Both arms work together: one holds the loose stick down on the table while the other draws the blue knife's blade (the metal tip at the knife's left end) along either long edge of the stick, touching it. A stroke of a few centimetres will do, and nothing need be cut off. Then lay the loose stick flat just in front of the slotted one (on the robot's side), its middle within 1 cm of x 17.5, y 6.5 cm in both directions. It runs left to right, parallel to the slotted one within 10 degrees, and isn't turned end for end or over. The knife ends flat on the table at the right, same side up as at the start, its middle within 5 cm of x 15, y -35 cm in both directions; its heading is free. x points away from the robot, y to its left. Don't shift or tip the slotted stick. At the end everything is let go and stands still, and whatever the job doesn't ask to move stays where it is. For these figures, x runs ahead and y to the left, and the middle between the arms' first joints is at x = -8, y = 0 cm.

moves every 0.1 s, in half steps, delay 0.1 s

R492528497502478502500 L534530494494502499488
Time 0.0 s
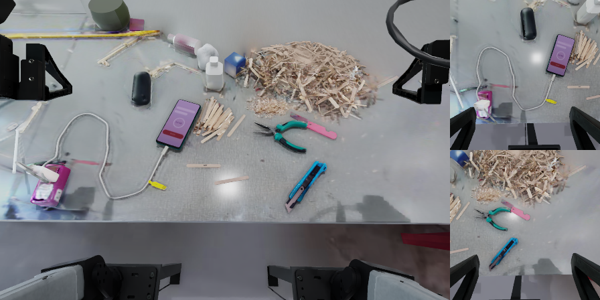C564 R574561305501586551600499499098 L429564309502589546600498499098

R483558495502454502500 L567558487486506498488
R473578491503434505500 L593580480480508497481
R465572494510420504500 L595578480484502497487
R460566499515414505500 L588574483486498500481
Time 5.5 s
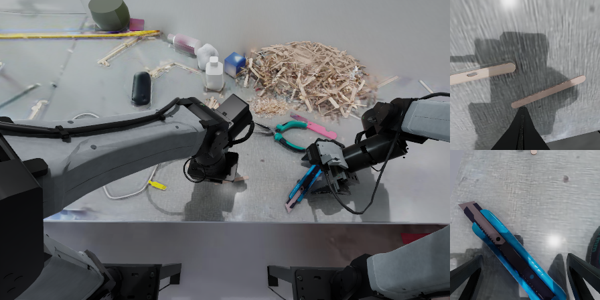C564 R554634297439579493490501599088 L497633296511599499598489481000

R498514498 L502508498
R499514496 L501508496
R499514496 L501508496
R499512496 L501506496
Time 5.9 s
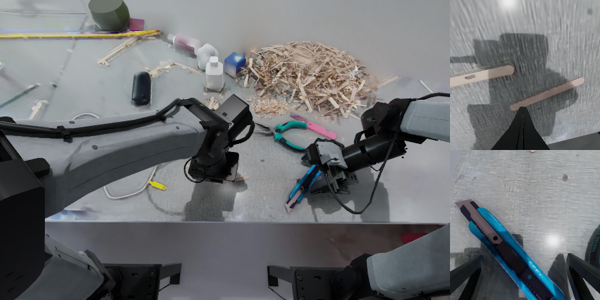C564 R554635297439579492489502599088 L497633296512599499597488481000

R498506498
hold
hold
hold
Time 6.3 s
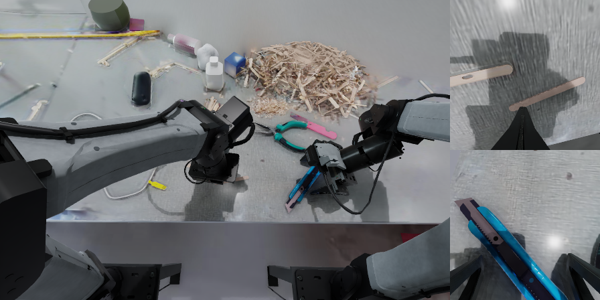C564 R554636297439578491488502599088 L498634296512599499597488481000

hold
R500500498500500500482 L500506498
R500500498500500500482 L500510498
R500500498500500500473 L500514498
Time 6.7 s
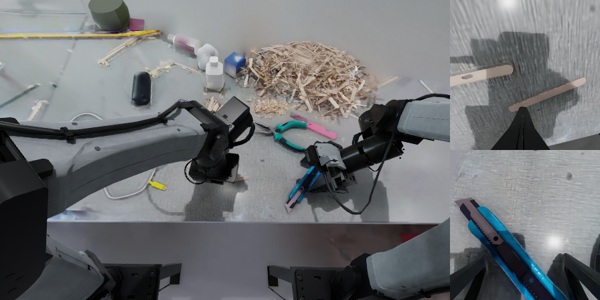C564 R554636297439578491488502599075 L498634296512599499598488482000

R500500500500500500482 L502516500
R502500500500500500473 L502514502
R502500500500500500482 L504514503
R502500500500500500460 L504508503
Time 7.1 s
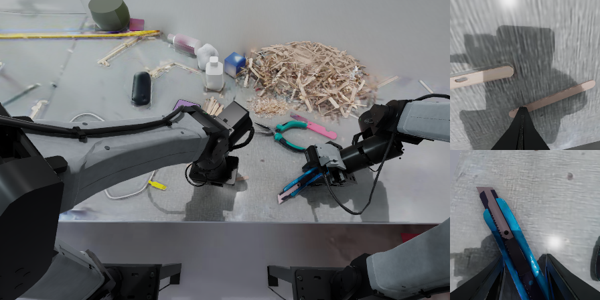C564 R554636297439578491488502599036 L497637295511599499598489482000

R502500500500502500463 L502508502
R502500500498502500472 L502508500
R502500500498502500472 L502506500
R502500500500502500472 L502506500
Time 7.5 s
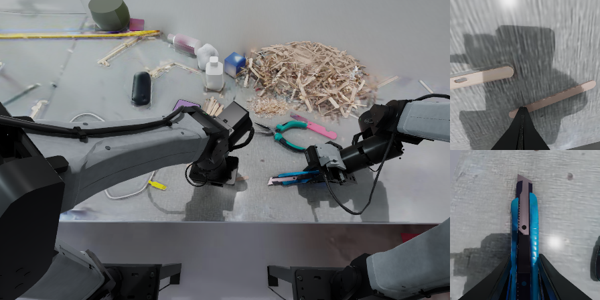C564 R554636297439578491488502599029 L497637295511599499598488482000

L502506500
L500506500
R494472497 L502506500
R489446496 L502506500
R469426491499512494490 L500506500
R449412487498522487490 L500506500
R427426479497538481490 L500506500
R416454467490554476490 L500506500
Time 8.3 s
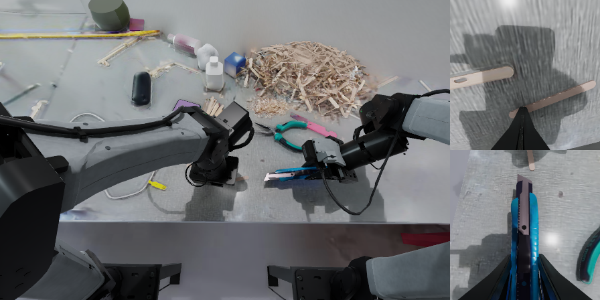C564 R547625296442582496493500600029 L497637295512599499598488482000

R416476467487568471490 L502506500
R419482486491578468490 L500506500
R429490502497580471490 L500506500
R435500509501580474490 L500506500
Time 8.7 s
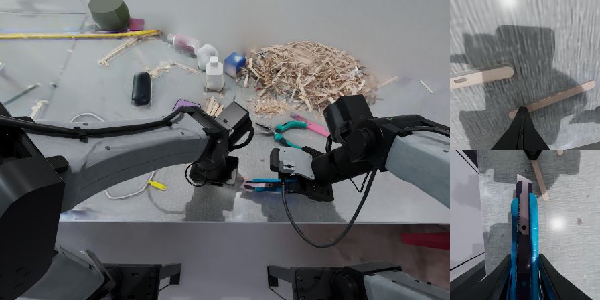C564 R531623286457590501516506599029 L497637295512599499598488482000

R462520520503566482490 L500506500
R481530529508548489490 L500506500
R496520536513534496490 L500506500
R495504538514520500490 L500506500
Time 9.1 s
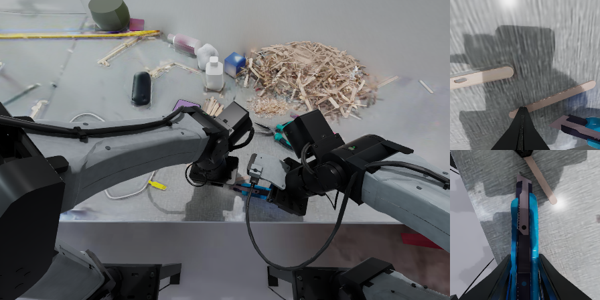C564 R528629283468595506539508592029 L497637295512599499598488482000

R492490535516512503490 L500506500
R491488531515506505490 L500506500
R491488527513504504490 L500506500
R490488525513504504490 L500506500
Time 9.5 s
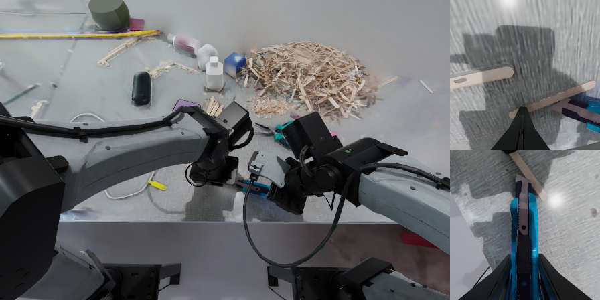C564 R528629285469595508542506591028 L497637295512599499598488482000

R492490523511502504490 L500506500
R492490523511502504490 L500506500
R492490521511502504490 L500506500
R493490517510502504490 L500506500
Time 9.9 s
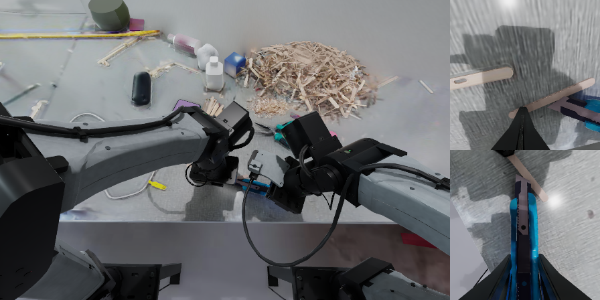C564 R527629286468594511543504590028 L498637295512599499598488482000

R496492511506500501490 L500506500
R501496496 L500506500
R502500490 L500506500
R502500488 L500506500
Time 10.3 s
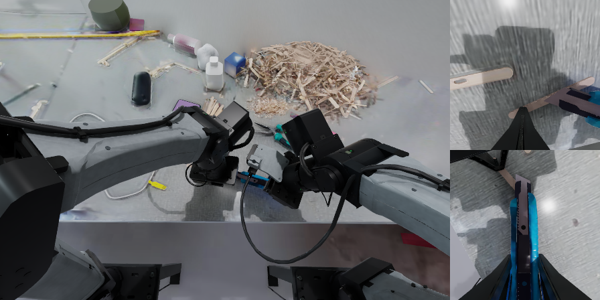C564 R526628289467593516544500590028 L498637295512599499598488482000

R502500490 L500506500
R503500492 L500506500
L500506500
L500506500
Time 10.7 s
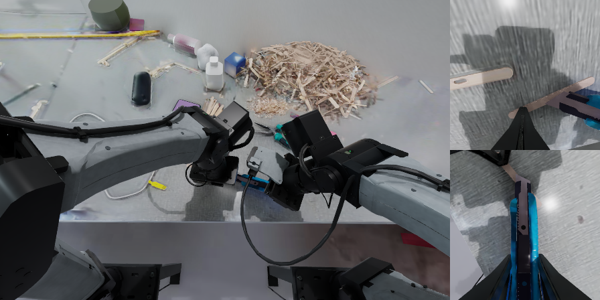C564 R527628287468594513544502590028 L498637295512599499598488482000

R498496502 L500506500
R497496504 L500506500
R497496504 L500506500
R497498504 L500506500
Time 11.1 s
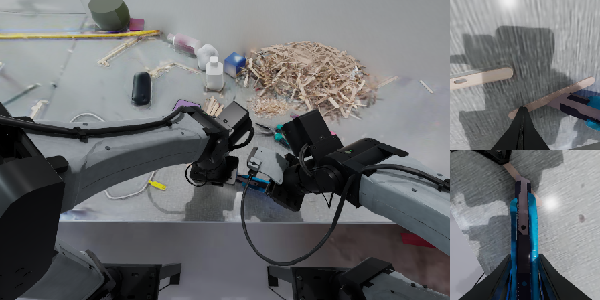C564 R527628287468594513543502590028 L498637295512599499598488482000

L500506500
L500506500
L500506500
L500506500
R502508502502496502490 L500504500
R503518505502492502490 L500502502
R503526505500490502490 L500504500
R504534501498488502490 L500504500
